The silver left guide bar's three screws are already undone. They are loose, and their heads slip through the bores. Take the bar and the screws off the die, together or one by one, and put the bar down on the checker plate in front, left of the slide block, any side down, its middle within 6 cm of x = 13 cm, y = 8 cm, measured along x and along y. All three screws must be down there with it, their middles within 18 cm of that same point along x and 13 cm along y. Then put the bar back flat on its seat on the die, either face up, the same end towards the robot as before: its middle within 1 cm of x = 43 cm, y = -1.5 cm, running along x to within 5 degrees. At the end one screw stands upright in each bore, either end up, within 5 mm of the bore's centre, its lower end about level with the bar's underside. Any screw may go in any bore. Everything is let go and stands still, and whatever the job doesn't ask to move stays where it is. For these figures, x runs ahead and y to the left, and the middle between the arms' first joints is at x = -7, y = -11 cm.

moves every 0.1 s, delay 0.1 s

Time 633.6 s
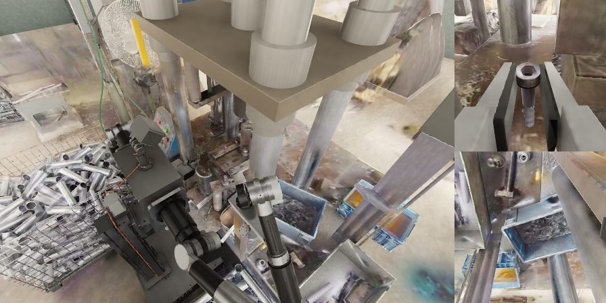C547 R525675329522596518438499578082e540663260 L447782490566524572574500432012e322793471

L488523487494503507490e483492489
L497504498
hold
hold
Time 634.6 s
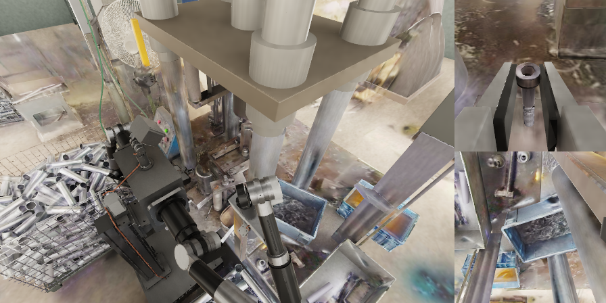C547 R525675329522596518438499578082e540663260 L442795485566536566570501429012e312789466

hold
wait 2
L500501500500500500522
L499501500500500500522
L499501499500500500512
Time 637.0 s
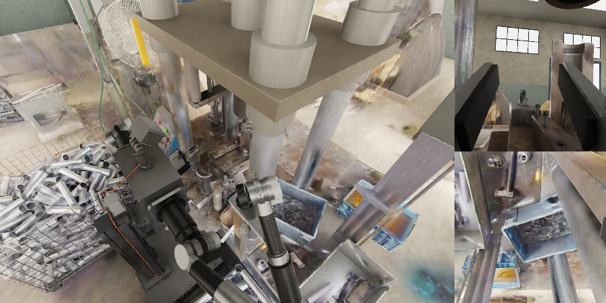C547 R525675329522596518438499578082e540663260 L452733479577453544547495412033e332791505

hold
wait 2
L502499503499498500500e504502498
L508496513498495500500e514505495
L516494526495490501500e527508491
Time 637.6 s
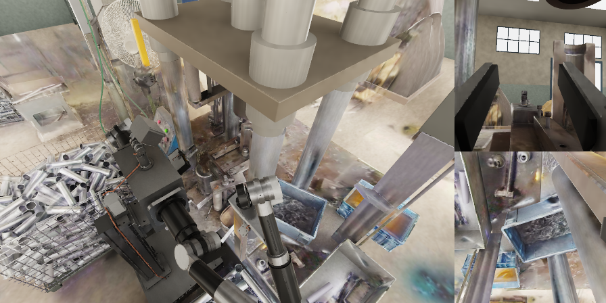C547 R525675329522596518438499578082e540663260 L453733480576453545549495413033e334792505

L523493537493486503500e540510486
L528492541490485506500e550510483
L531495543488484509500e559508479
L535498539486486511500e565504476
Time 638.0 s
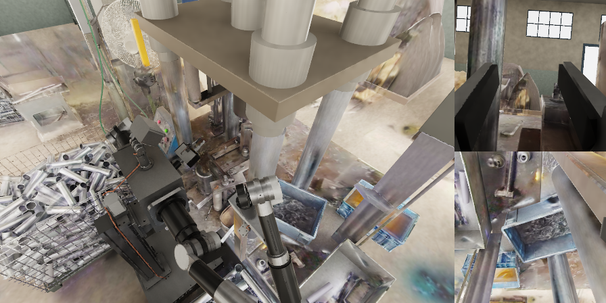C547 R525675329522596518438499578082e540663260 L463732496568466565567491426033e351795499

L538502531483490514500e569499473
L539504518482494516500e569493471
L541505505483499517500e567488470
L541505492484505518500e561484470
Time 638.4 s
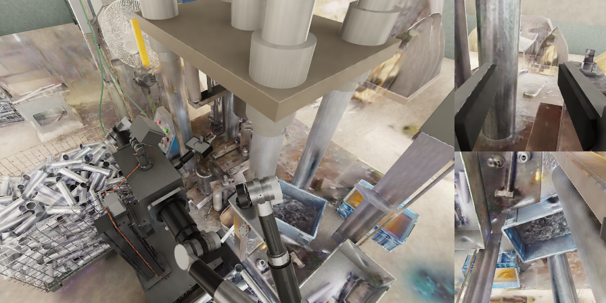C547 R525675329522596518438499578082e540663260 L479734508562499578578492438033e379794488

L537504481486509517500e554481471
L533501474488511515500e545480474
L527499473491511512500e537481477
L519497476494510509500e526485483
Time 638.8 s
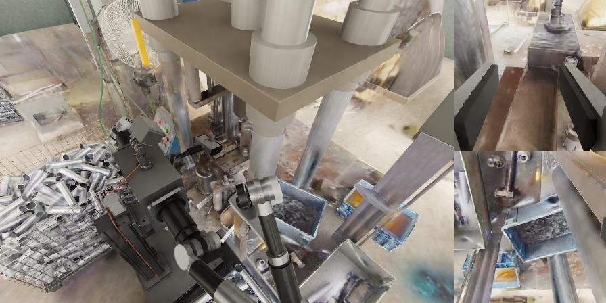C547 R525675329522596518438499578082e540663260 L494737500568530567571499429033e400787477

L511497485497507505500e515491489
L504497495e506496496
hold
hold
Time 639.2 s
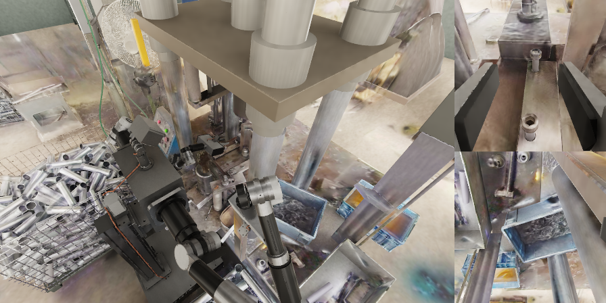C547 R525675329522596518438499578082e540663260 L498736495570537560565500424033e406784473

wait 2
L501512500e491506501
L501536500e472516506
L499544500e467518507
L498525500e482509503
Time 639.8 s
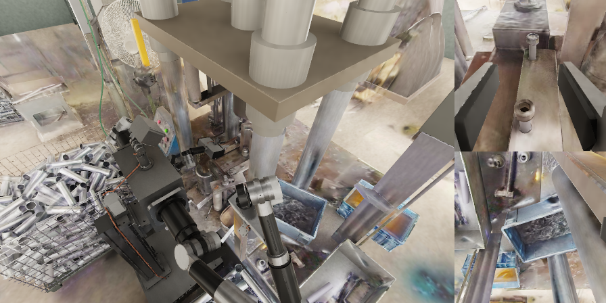C547 R525675329522596518438499578082e540663260 L498744494571537560565499424033e401787474

L499506500
hold
hold
hold
L500500500500499500467
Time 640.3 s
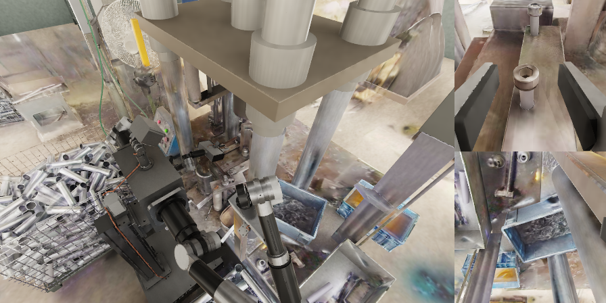C547 R525675329522596518438499578082e540663260 L498749494570538560565500424033e396789475

L500500500500499500467
L500500500500500500488
L500500500500500500488
L500500500500500500489
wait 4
L501485501e513494498
L501457501e536481493
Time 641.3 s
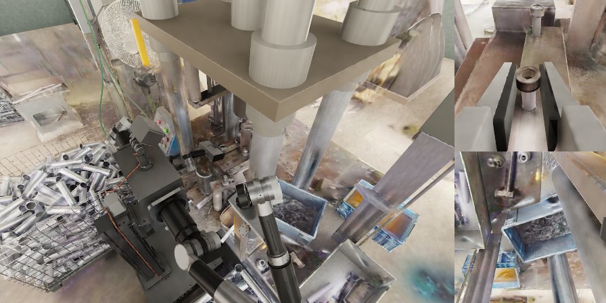C547 R525675329522596518438499578082e540663260 L498748495570538561566501424012e398788474

L500451499e540477492
L500473498e521487496
L500493499
hold
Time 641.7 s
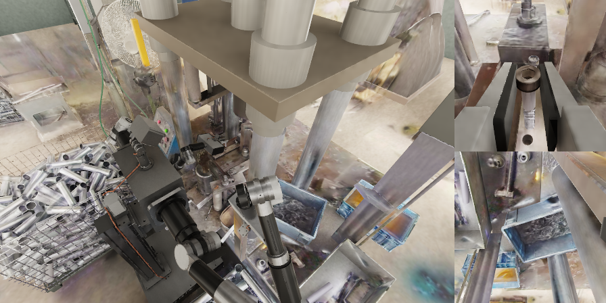C547 R525675329522596518438499578082e540663260 L498734494570537561565500424012e408783472

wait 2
L499500503500499499490e497502502
L494500511502496495490e490507507
L487499520505492491490e478513513
L480499525508490488490e468518518
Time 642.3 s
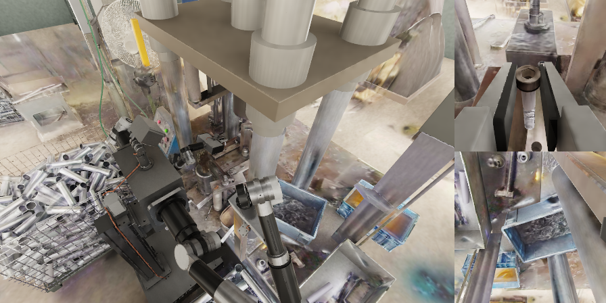C547 R525675329522596518438499578082e540663260 L496733498569532565569498427012e405785475

L474497525510491484490e457521523
L470495519513493482490e447522526
L467494508515496482490e440520527
L465495493516502482490e434516527
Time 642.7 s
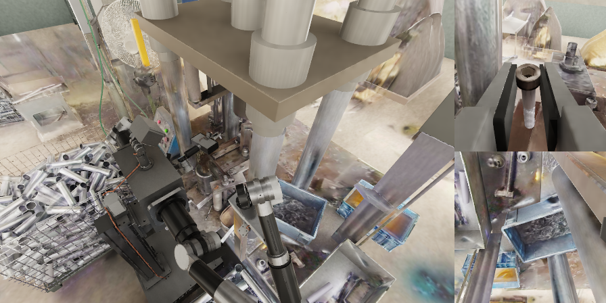C547 R525675329522596518438499578082e540663260 L485730506565502576575490435012e386792484

L466497479517507484490e428511527
L468502466517512487490e428505525
L470506455515516490490e429499523
L471512450512518494490e435495520
